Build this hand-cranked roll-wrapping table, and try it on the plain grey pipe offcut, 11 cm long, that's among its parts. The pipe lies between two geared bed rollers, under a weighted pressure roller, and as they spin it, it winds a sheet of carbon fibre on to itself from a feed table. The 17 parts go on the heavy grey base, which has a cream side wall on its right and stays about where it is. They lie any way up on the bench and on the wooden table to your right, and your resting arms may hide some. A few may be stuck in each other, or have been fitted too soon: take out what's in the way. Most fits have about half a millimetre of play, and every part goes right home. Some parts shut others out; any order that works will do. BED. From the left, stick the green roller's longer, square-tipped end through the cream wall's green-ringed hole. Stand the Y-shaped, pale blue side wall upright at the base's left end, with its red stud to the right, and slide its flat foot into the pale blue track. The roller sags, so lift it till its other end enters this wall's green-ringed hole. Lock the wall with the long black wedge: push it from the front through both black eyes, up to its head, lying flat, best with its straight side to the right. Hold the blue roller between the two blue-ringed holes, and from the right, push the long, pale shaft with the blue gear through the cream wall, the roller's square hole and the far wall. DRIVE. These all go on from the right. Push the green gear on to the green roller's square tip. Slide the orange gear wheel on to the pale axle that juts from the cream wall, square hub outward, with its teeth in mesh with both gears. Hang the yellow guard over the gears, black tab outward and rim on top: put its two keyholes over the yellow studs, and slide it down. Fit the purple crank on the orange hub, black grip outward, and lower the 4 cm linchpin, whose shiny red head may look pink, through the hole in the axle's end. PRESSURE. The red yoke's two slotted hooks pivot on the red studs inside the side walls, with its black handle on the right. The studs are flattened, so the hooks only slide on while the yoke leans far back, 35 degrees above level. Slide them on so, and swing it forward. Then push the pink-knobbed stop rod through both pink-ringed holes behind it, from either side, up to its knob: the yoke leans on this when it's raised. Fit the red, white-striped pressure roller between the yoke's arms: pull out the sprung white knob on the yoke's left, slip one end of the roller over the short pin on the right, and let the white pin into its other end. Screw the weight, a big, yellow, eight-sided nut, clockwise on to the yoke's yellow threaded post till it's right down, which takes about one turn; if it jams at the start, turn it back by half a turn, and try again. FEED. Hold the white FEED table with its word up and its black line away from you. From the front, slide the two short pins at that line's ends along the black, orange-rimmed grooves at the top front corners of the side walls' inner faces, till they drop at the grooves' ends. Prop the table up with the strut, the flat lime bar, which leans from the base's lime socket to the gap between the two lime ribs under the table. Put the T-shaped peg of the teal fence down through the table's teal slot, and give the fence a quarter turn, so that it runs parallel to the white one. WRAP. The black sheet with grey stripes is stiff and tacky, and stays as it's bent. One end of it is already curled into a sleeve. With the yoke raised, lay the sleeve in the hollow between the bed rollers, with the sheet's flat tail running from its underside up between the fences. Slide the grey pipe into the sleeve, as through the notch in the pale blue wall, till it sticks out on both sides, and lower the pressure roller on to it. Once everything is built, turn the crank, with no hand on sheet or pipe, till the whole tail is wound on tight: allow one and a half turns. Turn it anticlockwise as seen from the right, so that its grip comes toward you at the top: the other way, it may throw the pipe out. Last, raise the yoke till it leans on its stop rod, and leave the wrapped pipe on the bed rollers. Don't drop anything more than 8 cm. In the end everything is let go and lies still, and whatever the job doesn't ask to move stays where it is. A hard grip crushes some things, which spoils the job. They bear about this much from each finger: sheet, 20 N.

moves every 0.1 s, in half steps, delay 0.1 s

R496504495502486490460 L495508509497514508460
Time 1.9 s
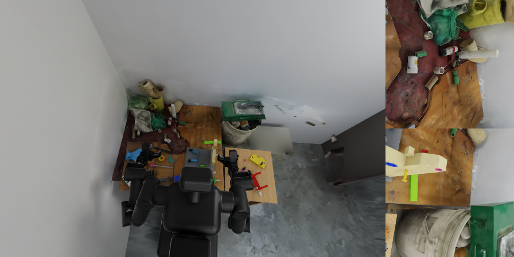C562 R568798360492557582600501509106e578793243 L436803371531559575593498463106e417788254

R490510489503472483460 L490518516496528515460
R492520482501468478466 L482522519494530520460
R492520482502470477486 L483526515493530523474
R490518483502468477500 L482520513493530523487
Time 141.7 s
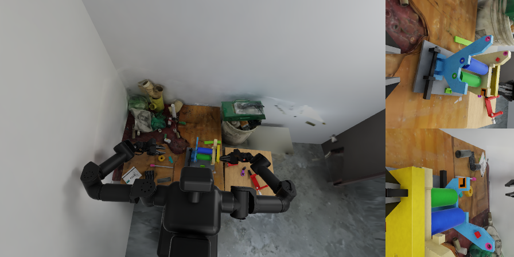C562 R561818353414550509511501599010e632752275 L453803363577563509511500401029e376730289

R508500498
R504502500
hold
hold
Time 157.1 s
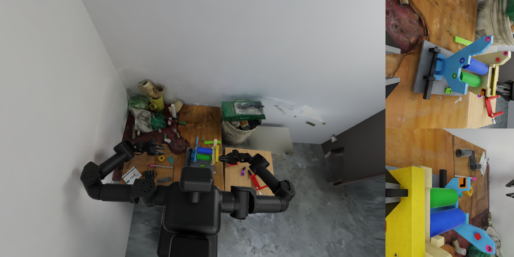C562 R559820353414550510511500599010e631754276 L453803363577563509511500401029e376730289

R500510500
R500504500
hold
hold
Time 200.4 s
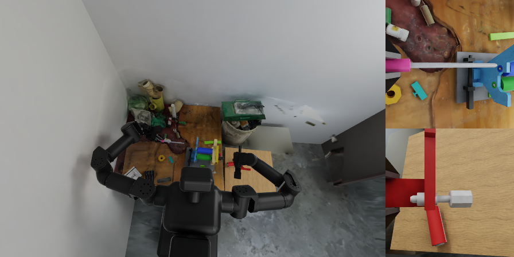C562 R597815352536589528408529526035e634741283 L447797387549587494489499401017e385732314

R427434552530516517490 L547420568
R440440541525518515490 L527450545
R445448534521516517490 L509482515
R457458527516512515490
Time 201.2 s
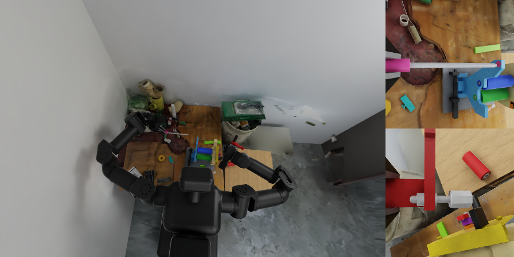C562 R575796366525585547415497552035e630748290 L453787395549587494487500401017e389732321

R447484529518520520490
R439488526518522525490
R438492522514522526490
R445492519511522528490
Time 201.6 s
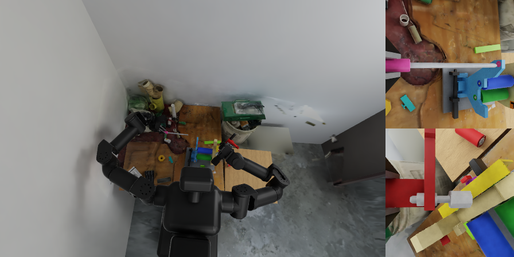C562 R565793373520582554427476564035e625756295 L453787395549587494487500401017e389732321

R447492518510522531490
R452490516507522530490
R451492514507522530490e466528527
R452490516508522532490e466524527
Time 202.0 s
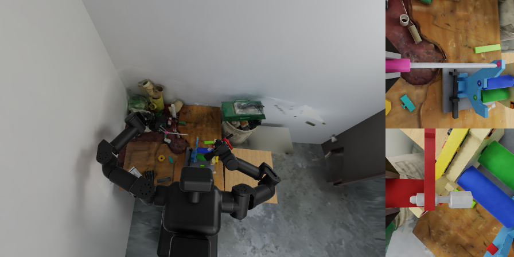C562 R555791376511582556446457573035e617764299 L453787395549587494487500401017e389732321

R452490516505520531490
R454488515504520531490
R454490510503520534490
R456490509503520534490
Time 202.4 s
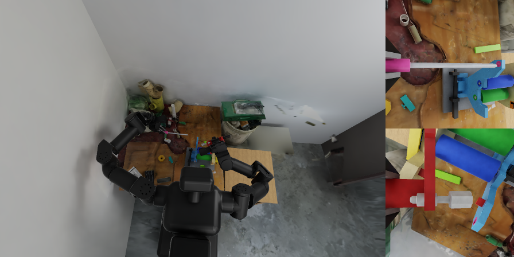C562 R545789379501581558469445578035e610770304 L453787395549587494487500401017e389732321

R458492509500520533490
R476496505499512521490e483502517
R479496503499508518490e490496516
R479490507502510519490
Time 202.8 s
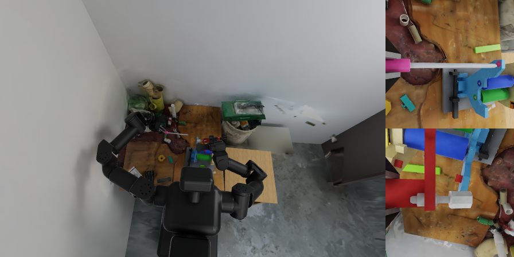C562 R539788380492581558488441580035e604774306 L453787395549587494487500401017e389732321

R471492505500510520490
R484496503499506512490
R488498503501506511490
R490496502501508511490e499492512
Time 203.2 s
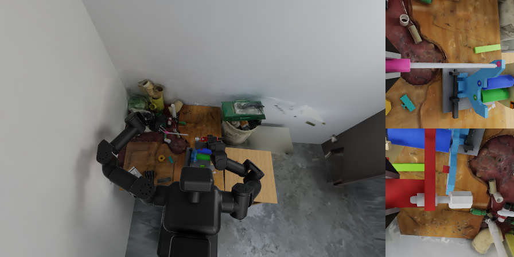C562 R535786381487580559499440580035e601775308 L453787395549587494487500401017e389732321

R487498501499506512490e500490513
R489494505500504509490
R490494502500504509490
R488494503502504510490
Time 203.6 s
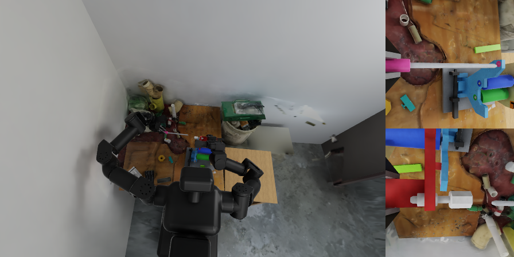C562 R533786382483579559507441581035e599775309 L453787395549587494487500401017e389732321

R490496502502504508490
R493500499
hold
hold
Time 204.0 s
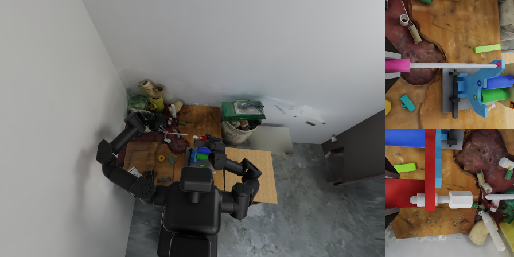C562 R531786382482578559510441580035e598775309 L453787395549587494487500401017e389732321

hold
R502500532500500504490
R504500560
R509498566500500504490
R504498562
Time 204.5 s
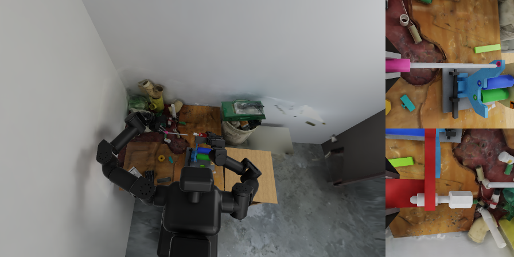C562 R531786391479578558510442581035e596776310 L453787395549587494487500401017e389732321

R506496557500500504490
R504496547
R504496538
R501498530502500504490
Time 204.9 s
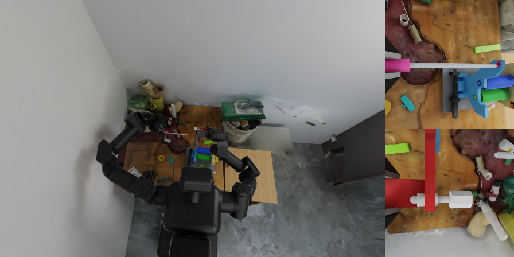C562 R532787400477578558511443581035e594775313 L453787395549587494487500401017e389732321

R501496522
R503504512
R498510505
R499514503
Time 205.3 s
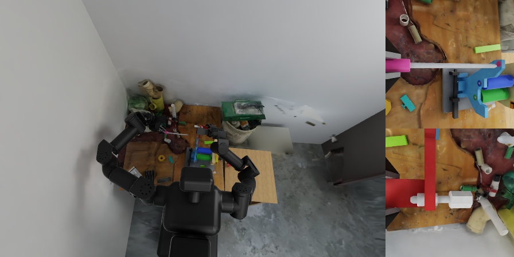C562 R533787403476577559512442581035e593775313 L453787395549587494487500401017e389732321

R499514503499500503490
R500514504
R500512504499498503490
R499508503
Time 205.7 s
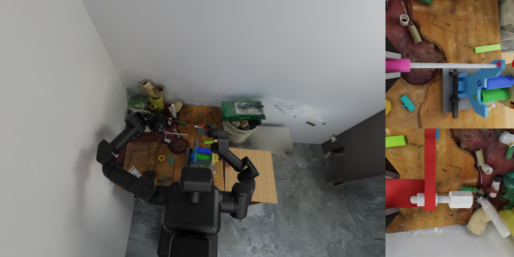C562 R532790404475577558512443581035e593776312 L453787395549587494487500401017e389732321

R503502501
hold
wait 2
R497506499503500501490
R496512500504498505490
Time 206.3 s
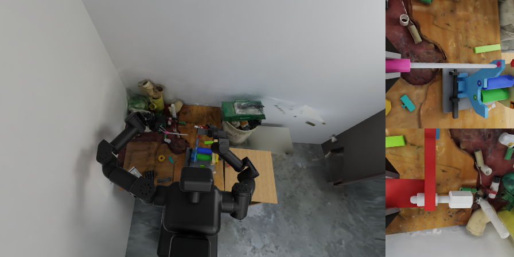C562 R532790404474577559513442581035e593777311 L453787395549587494487500401017e389732321

R497520497
R502520499
R506514499
R511506499
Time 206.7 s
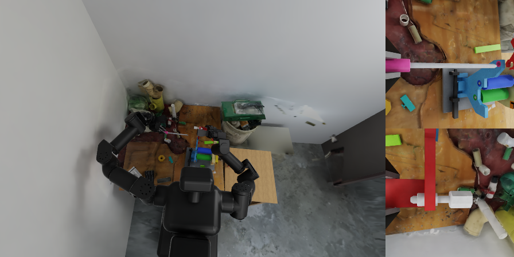C562 R532794404472576559513442580035e593779309 L453787395549587494487500401017e389732321

R511500499
R508500498
R506506499498500496490
R504512500499502494490
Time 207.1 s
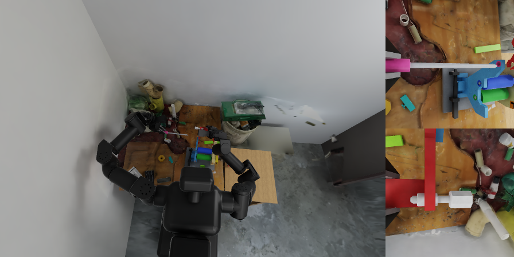C562 R533794404472576559512442581035e594779308 L453787395549587494487500401017e389732321

R503514501499502494490
R503516501499502494490
R503516501499500494490
R501518502
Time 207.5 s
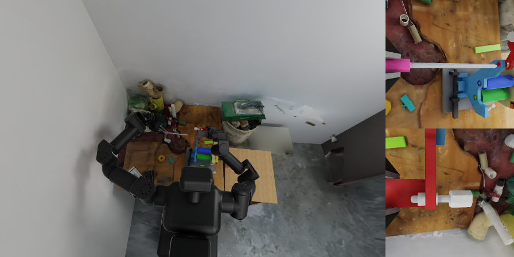C562 R533797404476577559510442581035e593779309 L453787395549587494487500401017e389732321

R502516504
R501514502498502496490
R500516500
R498514501
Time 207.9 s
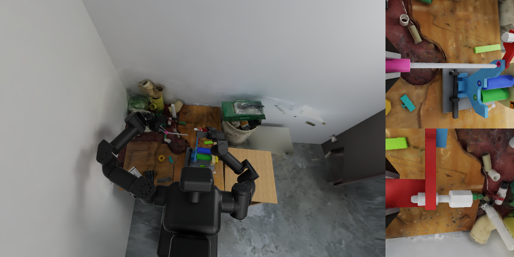C562 R533800404477578558510442581035e593779309 L453787395549587494487500401017e389732321

R498510501
R497506499
hold
hold
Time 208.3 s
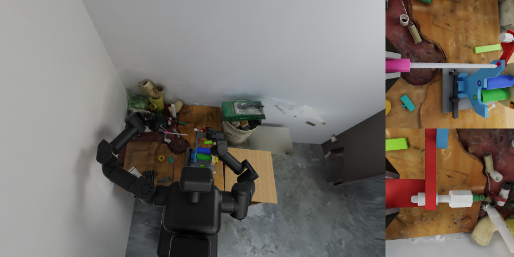C562 R533801404478578558510442581035e593780308 L453787395549587494487500401017e389732321

hold
R498502501
R499504503496498502490
R499504498
R503502497
R500504491
R501506488
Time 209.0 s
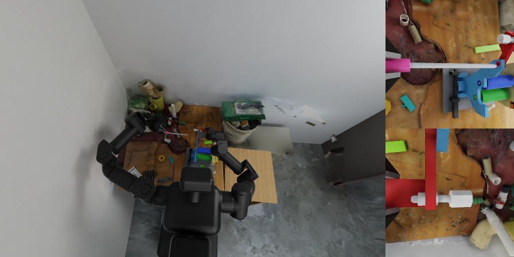C562 R532802403476579557509444582035e593780308 L453787395549587494487500401017e389732321

R503506492
R502506495
R502504495
R502504495
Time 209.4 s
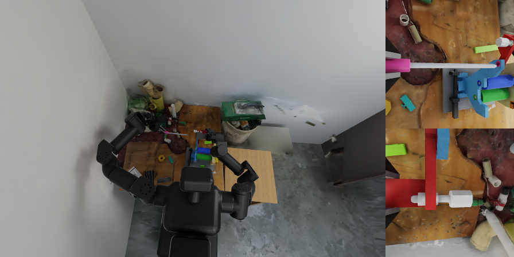C562 R532803402476579557509444582035e593781307 L453787395549587494487500401017e389732321

R503506492
R502508490
R502508490
R501508488
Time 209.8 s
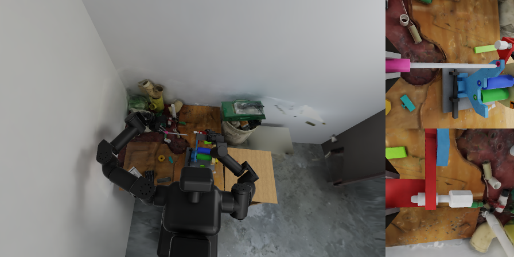C562 R532804400476579557509444582035e593781306 L453787395549587494487500401017e389732321

R503504492
R501504493
R503506492
R501506493
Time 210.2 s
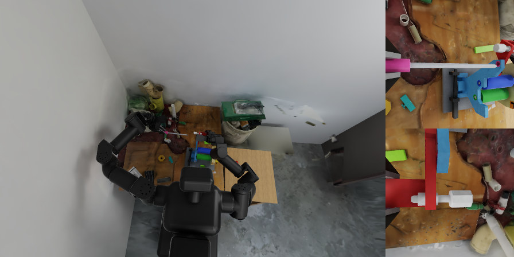C562 R532805399476579557509443582035e594782304 L453787395549587494487500401017e389732321

R503502497
R501502497
R501502497
R501502497
R501502497
R501502497
R501504497
R501504497
R501504497
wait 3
R501504497
R501494497513500499490 L519524498
R500486496527500496490 L536548497499500498490
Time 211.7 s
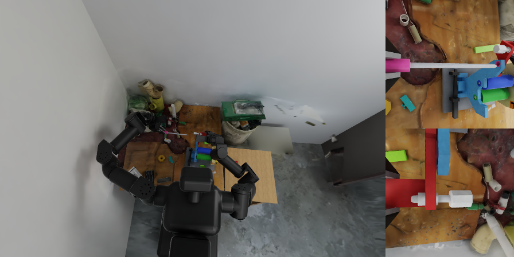C562 R532804398477576560509440579035e594782302 L453788396550587495488501401017e390732322

R500488496525500497490 L538548491
R499488494522500499490 L534544493
R499488494523500498490 L535542495
R499490494521500497490 L533542491
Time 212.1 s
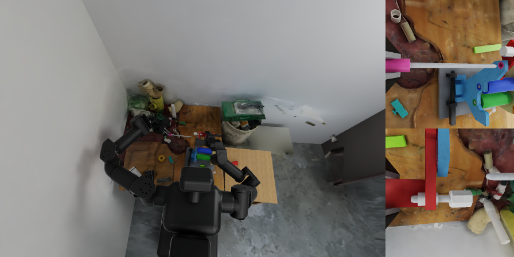C562 R532801398478564574508426567035e596785297 L461798395550586494488500401017e392735324

R500494496514500498490 L523530494
R499488494522500496490 L512514497
R499482489533500496490 L504504500
R498490492522500499490
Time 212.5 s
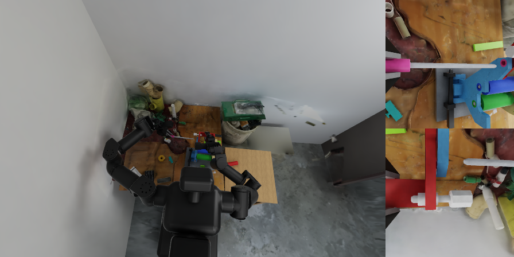C562 R532798396480550584507415552035e597786291 L464801394550586493487500401017e393737325

R501492493519500498490
R500488491525500497490
R500488491525500497490
R500494496513500499490
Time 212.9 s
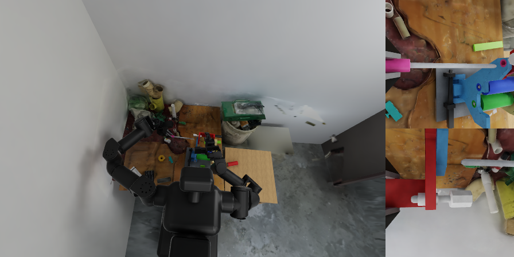C562 R532796394480537591506408538035e599787286 L464801394550586493487500401017e393737326

R500496496510500498490
R502494495516500497490
R501492493519500498490
R501492493519500498490
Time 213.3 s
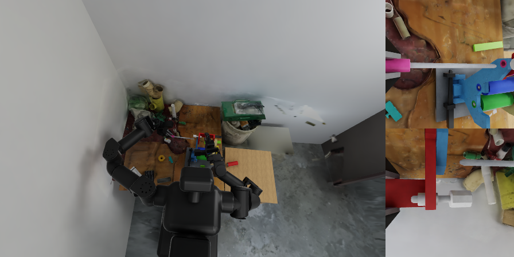C562 R532794393481528594505404529035e599788282 L464802394550586493487500401017e393737326

R502494495514500498490
hold
hold
hold
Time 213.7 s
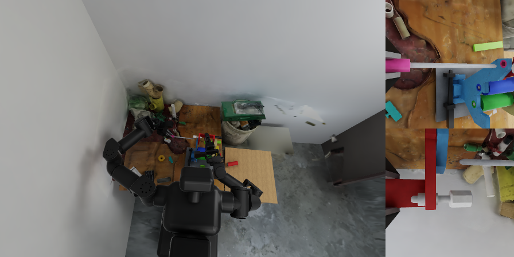C562 R532794392481522596504403523035e600788280 L464802394550586493487500401017e393737326

hold
L511500499499498498490
L519500498
L522500496498498501490
L520498500
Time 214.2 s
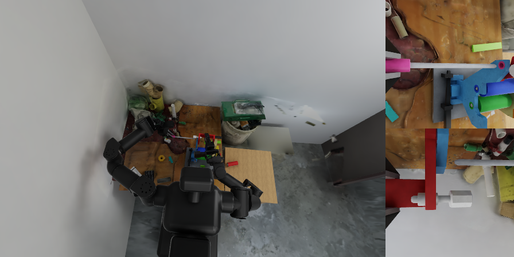C562 R532794392481522596504403523035e600788280 L466802394550586493489498401017e394737326

L513496500
L509494500
L511494499
L512494501
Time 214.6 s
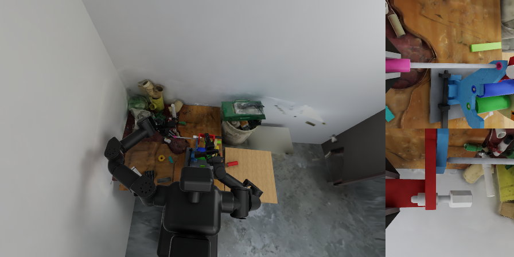C562 R532794392481522596504403523035e600788280 L468802393550586493489498401017e395737327

L512496501
L513496500
L513494499
L513494499
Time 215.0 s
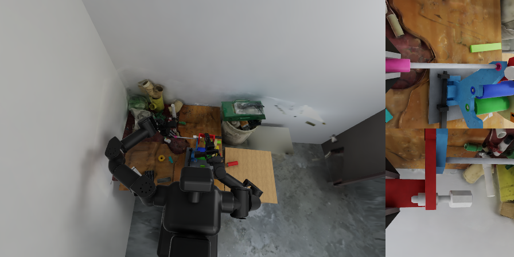C562 R532794392481522596504403523035e600788280 L469803394550587493490498400017e395737328

L513492499
L513492499
L513492499
L513492499
L513492499
L513492499
L513492499
L513492499
L513492499
L513492499
L512492497
L512492497
L506492499
L503492501
L501494502
L498494501
